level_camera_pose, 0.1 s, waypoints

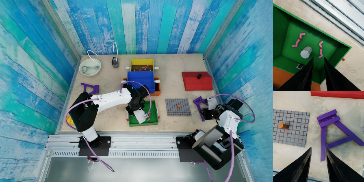R 420 785 288, -11 87 48, 99 6 12, 32. L -16 784 276, 11 99 -12, -85 2 -53, 25. Camera 852, -2 87 49, 100 2 0
R605696322489587548599506512032 L496696319511599488415502447025

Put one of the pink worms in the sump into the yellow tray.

R608698323494587550599500511032 L495697319508599489414501448024
